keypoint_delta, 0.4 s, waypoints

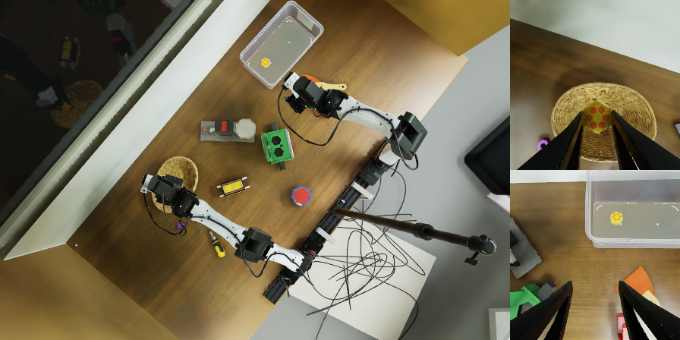R 138 1279 357, -43 82 37, 66 0 75, 57. L -337 1278 14, -54 82 19, 32 -1 95, 33. Camera 1424, 0 100 6, 100 0 0

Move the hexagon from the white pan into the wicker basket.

R500500500497500496503500503 L490556498504509465525509528
